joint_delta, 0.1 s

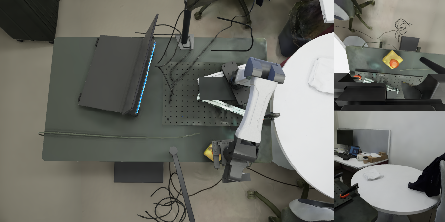R joints 53 103 86 -71 0 -19, 228 -189 265, 2 -2 -100, -30 -95 1, 74. Camera 217 -417 1300, -18 6 -98, 37 93 -1

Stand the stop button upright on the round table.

R500512497490500500500
